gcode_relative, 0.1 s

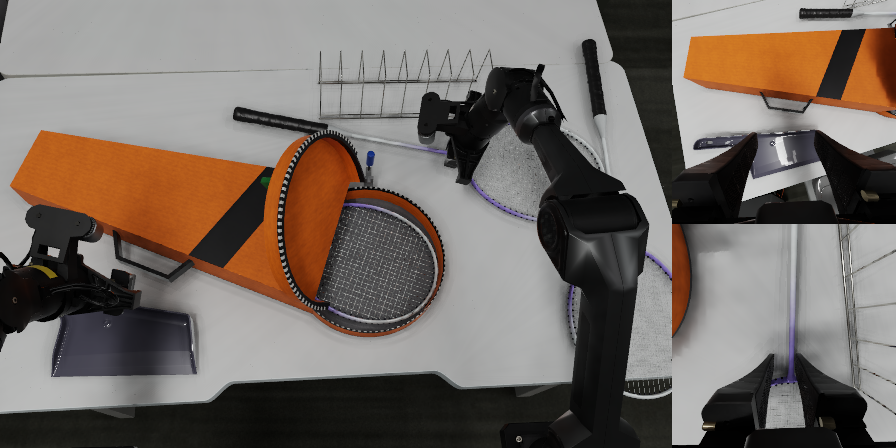R 503 -243 21, 9 15 -98, 97 -24 6, 26. L 257 286 166, 45 -12 -89, -25 -97 0, 72. Camera -1 6 908, 39 -4 -92, -5 -100 2

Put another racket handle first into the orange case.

T1 G91 G1 X0.3 Y0.1 Z-3.1 A-0.3 B0.5 C-0.1 S25.8
